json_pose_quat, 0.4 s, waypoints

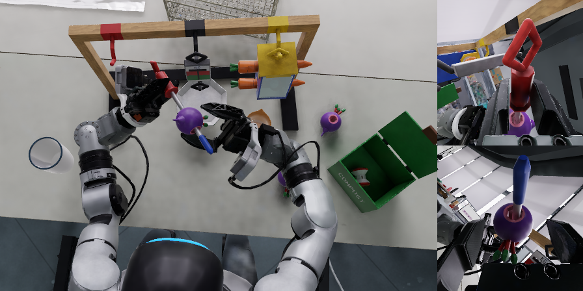R 293 17 250, 4 86 50, 49 -45 74, 70. L 363 72 246, 38 -69 62, -28 55 79, 18. Camera 86 -43 927, 24 2 -97, 10 -100 0
{"right": {"position": [0.293, 0.017, 0.250], "rotation": [0.212, -0.143, -0.478, -0.840], "gripper": 0.070}, "left": {"position": [0.363, 0.072, 0.246], "rotation": [0.874, 0.422, 0.115, 0.214], "gripper": 0.018}}

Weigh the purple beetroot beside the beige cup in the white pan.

{"right": {"position": [0.290, -0.023, 0.223], "rotation": [0.196, -0.202, -0.440, -0.853], "gripper": 0.071}, "left": {"position": [0.363, 0.072, 0.247], "gripper": 0.001}}
